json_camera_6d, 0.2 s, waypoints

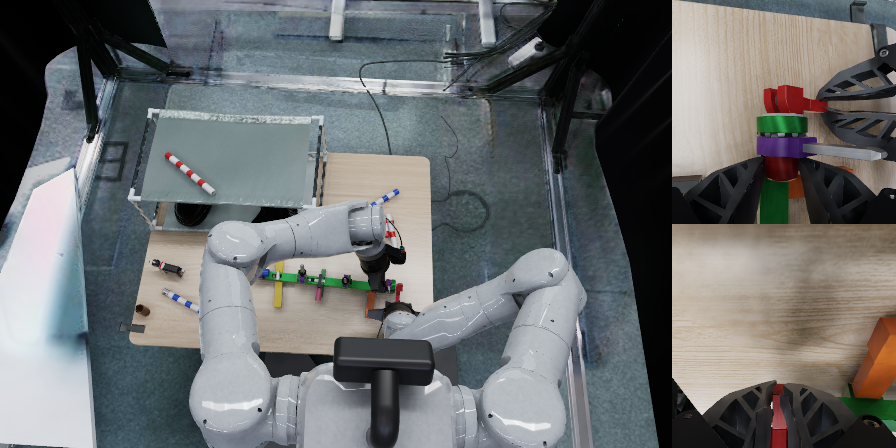R 160 205 1287, 8 -13 99, -99 -8 7, 8. L 120 156 1287, 25 62 74, -10 78 -62, 21. Camera 1304, 0 -38 -92
{"right": {"position": [0.160, 0.205, 1.287], "rotation": [-0.071, 0.988, 0.139, -0.994, -0.081, 0.069], "gripper": 0.008}, "left": {"position": [0.120, 0.156, 1.287], "rotation": [0.963, -0.082, -0.258, -0.099, 0.781, -0.617], "gripper": 0.021}}

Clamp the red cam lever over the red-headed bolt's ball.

{"right": {"position": [0.160, 0.205, 1.287], "rotation": [-0.075, 0.987, 0.143, -0.994, -0.085, 0.070], "gripper": 0.000}, "left": {"position": [0.120, 0.156, 1.287], "rotation": [0.963, -0.082, -0.258, -0.098, 0.781, -0.617], "gripper": 0.009}}
